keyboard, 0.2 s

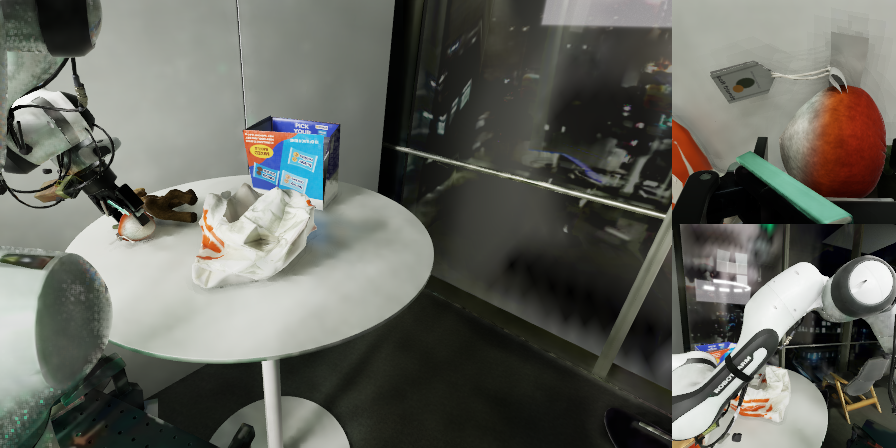R -472 419 802, 41 90 14, -83 31 47, 88. Camera 460, 2 44 90, 100 -4 0

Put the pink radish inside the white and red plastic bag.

> x4
